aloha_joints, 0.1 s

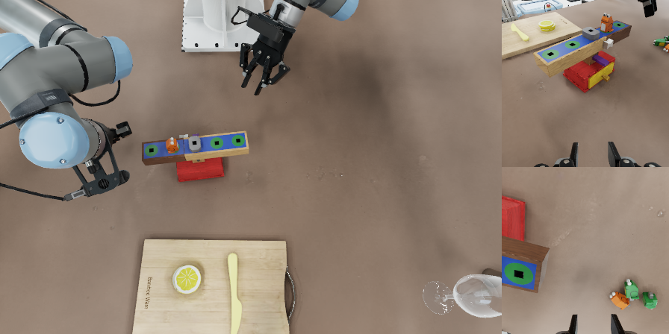R joints 48 -48 83 -125 134 9, 482 -271 126, -47 -13 -87, 36 -93 -6, 41. L joints -6 -110 -103 -133 -62 -41, 317 64 88, 54 -42 -73, -61 -79 0, 38. Camera 848 10 803, -39 5 -92, 5 100 4
[-0.110, -1.919, -1.804, -2.330, -1.081, -0.721, 0.43, 0.842, -0.836, 1.449, -2.182, 2.344, 0.154, 0.47]

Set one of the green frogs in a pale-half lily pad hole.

[-0.110, -1.919, -1.804, -2.330, -1.081, -0.721, 0.43, 0.839, -0.914, 1.490, -2.071, 2.321, 0.190, 0.47]
